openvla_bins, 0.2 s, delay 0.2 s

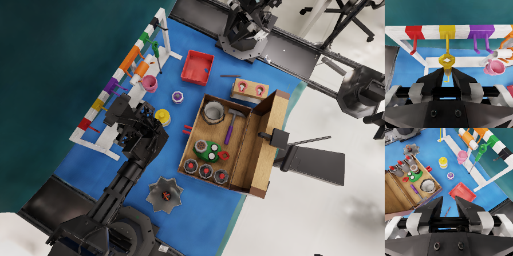R 117 -286 706, -61 53 59, -52 -83 21, 29. L -223 -24 717, -68 -19 71, 48 -85 23, 16. Camera 891, 0 -25 -97

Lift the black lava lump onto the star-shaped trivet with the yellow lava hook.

128 128 128 128 128 128 111 125 126 129 128 128 128 6
